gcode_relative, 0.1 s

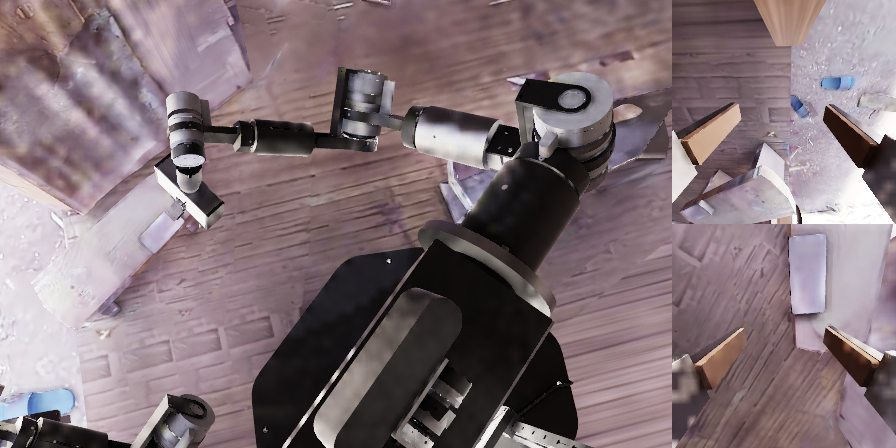R 528 -47 223, 15 19 -97, 98 -12 13, 69. L 482 459 210, -2 -2 -100, 66 75 -3, 74. Camera 90 16 1359, 14 -20 -97, -80 -59 0

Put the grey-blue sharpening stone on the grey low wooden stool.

T1 G91 G1 X11.1 Y23.0 Z-2.8 A-1.4 B0.2 C0.8 S69.8
